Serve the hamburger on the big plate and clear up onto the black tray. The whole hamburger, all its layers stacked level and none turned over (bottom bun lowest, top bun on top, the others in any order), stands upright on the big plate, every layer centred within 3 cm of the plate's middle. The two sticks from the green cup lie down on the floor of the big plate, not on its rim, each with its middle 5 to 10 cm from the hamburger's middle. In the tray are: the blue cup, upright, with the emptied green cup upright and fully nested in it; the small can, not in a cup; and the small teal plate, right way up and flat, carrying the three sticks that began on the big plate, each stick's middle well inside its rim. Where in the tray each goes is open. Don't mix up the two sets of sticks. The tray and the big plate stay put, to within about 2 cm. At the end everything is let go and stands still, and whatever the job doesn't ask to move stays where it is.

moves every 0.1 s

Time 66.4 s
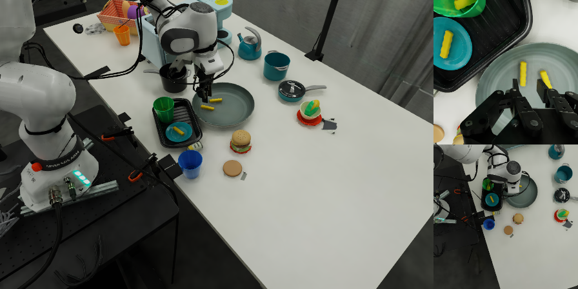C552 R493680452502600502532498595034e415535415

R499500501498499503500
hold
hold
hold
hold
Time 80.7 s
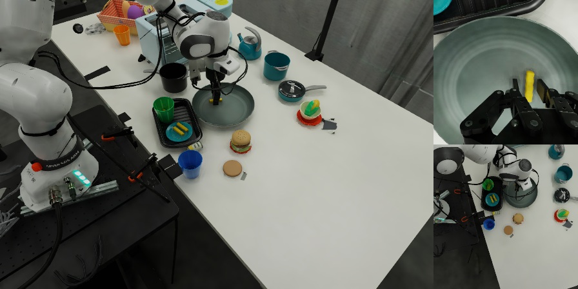C552 R500693462498600497488502599034e425548424

R502502505503499499500
R502502504503499499466
R501502502501499499466
R500502501501500499469
R500501499500500499479
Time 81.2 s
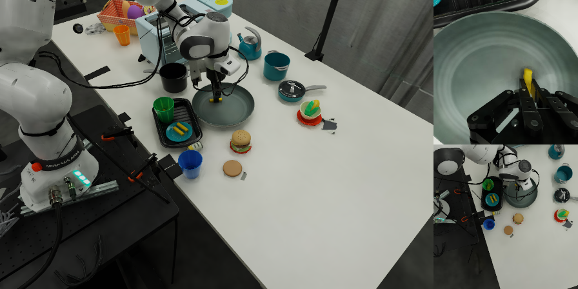C552 R501694464499600501487499599011e426548424

R499501499500500500489
R499501498500500500489
R498501498500500500489
R498501498
R498501498
R498501498
R498501498
R497490497
R496480496
R492475491500492500490
R489470487500484501490
R485470481499477501490
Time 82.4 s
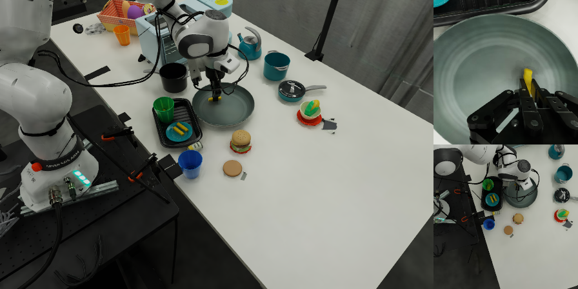C552 R500691463499600501478498598011e425545422

R483472478499474501490
R482474475500473501490
R481476475500473502490
R481477475500472502490
R480477477501472502490
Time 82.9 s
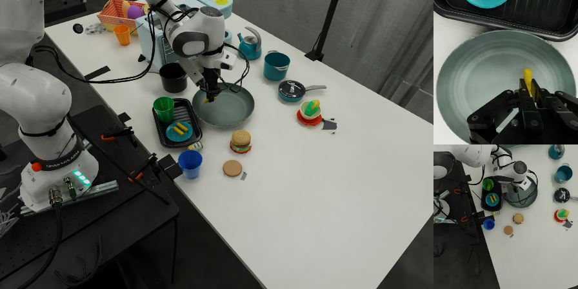C552 R495686456497600500450499587011e424539416

R480478478501472501490
R479479478501472501490
R479480478501472501490
R479482478501472501490
R480483477501472501490
